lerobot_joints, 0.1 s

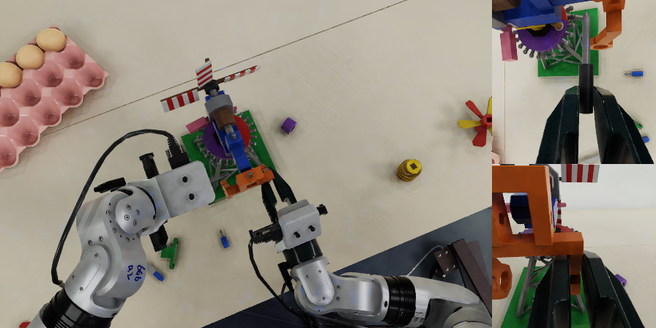R joints -26 -24 52 -26 25 10 -64, 305 -38 133, 100 6 1, 6 -100 0, 8. L joints -78 60 -45 -15 -23 51 -61, 313 78 173, 24 -51 -83, -97 -4 -25, 10. Camera 141 53 829, 26 -9 -96, -33 -94 0
{"right_j1.pos": -25.5, "right_j2.pos": -24.4, "right_j3.pos": 52.0, "right_j4.pos": -26.3, "right_j5.pos": 25.1, "right_j6.pos": 10.4, "right_j7.pos": -63.6, "right_grip.pos": 10, "left_j1.pos": -78.4, "left_j2.pos": 60.2, "left_j3.pos": -44.5, "left_j4.pos": -14.7, "left_j5.pos": -23.1, "left_j6.pos": 50.7, "left_j7.pos": -61.1, "left_grip.pos": 12}

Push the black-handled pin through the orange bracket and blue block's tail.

{"right_j1.pos": -25.9, "right_j2.pos": -24.3, "right_j3.pos": 51.6, "right_j4.pos": -25.6, "right_j5.pos": 25.3, "right_j6.pos": 10.2, "right_j7.pos": -63.2, "right_grip.pos": 0, "left_j1.pos": -78.4, "left_j2.pos": 60.2, "left_j3.pos": -44.5, "left_j4.pos": -14.7, "left_j5.pos": -23.1, "left_j6.pos": 50.7, "left_j7.pos": -61.1, "left_grip.pos": 0}
